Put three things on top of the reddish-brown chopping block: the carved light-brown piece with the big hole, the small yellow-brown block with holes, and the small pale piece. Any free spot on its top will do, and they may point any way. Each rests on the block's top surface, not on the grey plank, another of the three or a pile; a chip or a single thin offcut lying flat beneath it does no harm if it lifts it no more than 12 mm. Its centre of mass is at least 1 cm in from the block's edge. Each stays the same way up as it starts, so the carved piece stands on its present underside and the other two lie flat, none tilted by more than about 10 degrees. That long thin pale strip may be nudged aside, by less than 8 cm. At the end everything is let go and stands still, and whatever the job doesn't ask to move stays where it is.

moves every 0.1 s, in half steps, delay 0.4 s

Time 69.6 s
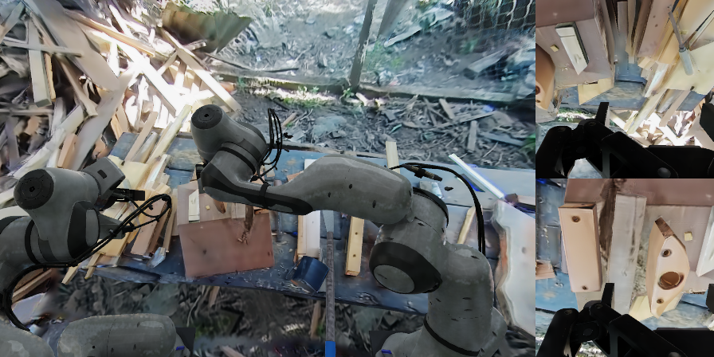C556 R468709386497599517401500484089e571641309 L403690362500588547400498502089e417646212

hold
hold
hold
R498498502
R498498502
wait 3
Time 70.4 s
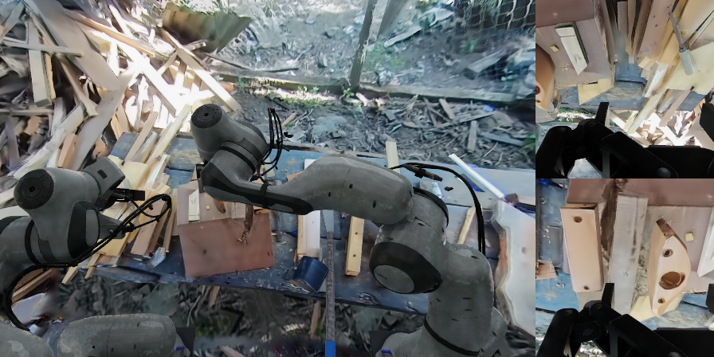C556 R469709386498599517401500484089e571641309 L403690362500588547400498502089e417646212

done
